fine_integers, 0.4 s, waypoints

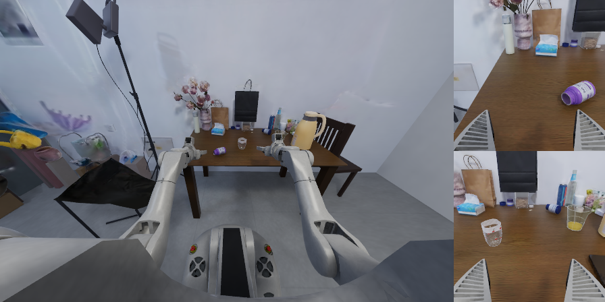R 522 -247 157, 92 -2 -39, -2 -100 1, 119. L 516 234 130, 90 1 -44, 0 -100 -2, 119. Base. Camera -239 26 575, 86 0 -50, 0 -100 0
52236,-24691,15732,26055,-253,17229,11919,51642,23424,13031,-26492,191,-16566,11908,0,0,0

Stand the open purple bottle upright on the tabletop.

52236,-24691,15732,26067,-254,17211,11984,51646,23425,13022,-26502,191,-16550,11886,1834,323,-375
